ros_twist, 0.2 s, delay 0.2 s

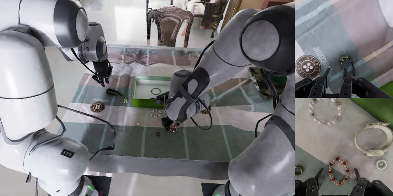R 353 -92 15, 0 0 -100, 56 -83 0, 62. L 568 299 100, 2 -1 -100, 84 -54 2, 30. Camera -214 24 800, 70 2 -72, 6 -100 2

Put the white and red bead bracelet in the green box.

right_twist: {linear: {x: 0.000, y: 0.000, z: -0.002}, angular: {x: 0.00, y: 0.00, z: 0.00}}
right_gripper: {position: 0.062}
left_twist: {linear: {x: -0.017, y: 0.039, z: 0.070}, angular: {x: 0.02, y: 0.02, z: -0.74}}
left_gripper: {position: 0.030}
